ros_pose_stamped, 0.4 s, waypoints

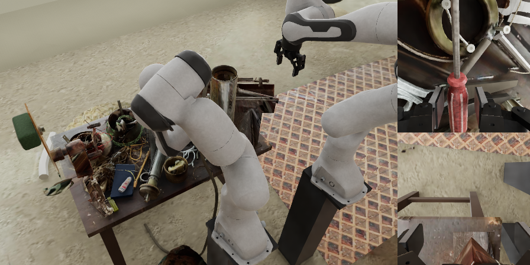R 338 -228 310, 1 -2 -100, -100 -2 -1, 85. L 412 166 48, 13 -39 -91, 60 -71 38, 30. Camera -470 640 1150, 59 -34 -73, -50 -86 -1
right_pose: {position: {x: 0.3379, y: -0.2277, z: 0.3098}, orientation: {x: 0.715, y: -0.699, z: 0.011, w: 0.006}}
right_gripper: {position: 0.0849}
left_pose: {position: {x: 0.4121, y: 0.1664, z: 0.0476}, orientation: {x: 0.924, y: 0.321, z: -0.005, w: 0.209}}
left_gripper: {position: 0.0297}

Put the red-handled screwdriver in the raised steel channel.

right_pose: {position: {x: 0.3378, y: -0.2277, z: 0.3097}, orientation: {x: 0.715, y: -0.699, z: 0.011, w: 0.006}}
left_pose: {position: {x: 0.4125, y: 0.1682, z: 0.0484}, orientation: {x: 0.927, y: 0.313, z: -0.005, w: 0.208}}
left_gripper: {position: 0.0305}
